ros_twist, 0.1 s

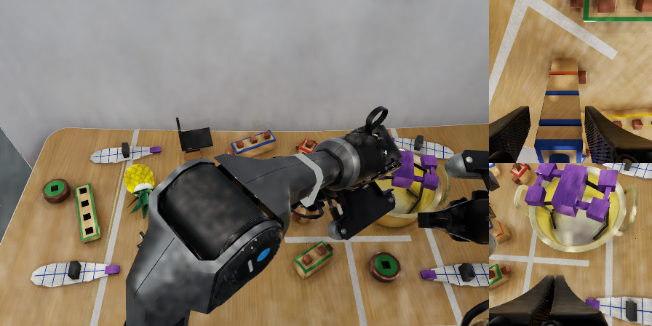R 227 -251 155, 48 21 -85, 9 -98 -19, 2. L 315 -80 88, 30 18 -94, -55 83 -1, 49. Camera -51 43 661, 60 0 -80, 0 -100 0

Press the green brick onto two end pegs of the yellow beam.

right_twist: {linear: {x: 0.000, y: 0.000, z: 0.000}, angular: {x: 0.00, y: 0.00, z: 0.00}}
right_gripper: {position: 0.017}
left_twist: {linear: {x: -0.048, y: -0.036, z: 0.066}, angular: {x: -0.19, y: -0.07, z: 0.12}}
left_gripper: {position: 0.050}
